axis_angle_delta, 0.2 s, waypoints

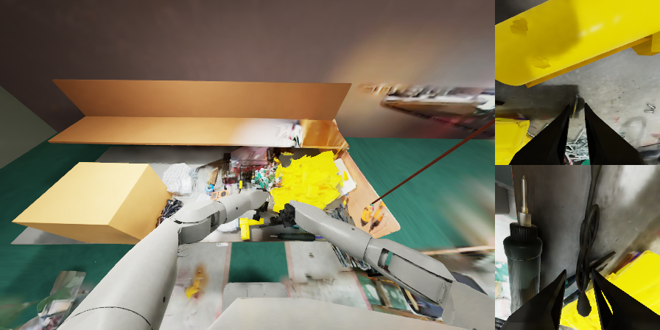R 470 -179 29, 0 0 -100, 97 24 0, 41. L 559 -23 17, 0 0 -100, 29 96 0, 24. Base. Camera 159 59 943, 66 0 -75, 0 -100 0

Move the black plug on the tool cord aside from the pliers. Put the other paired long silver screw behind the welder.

right position: 0.0 0.0 0.0; rotation: -0.13 0.42 0.90 0.1
left position: -0.2 0.0 -0.1; rotation: -0.37 -0.07 0.93 0.1; gripper: 2.4
base: 0.0 0.0 0.0
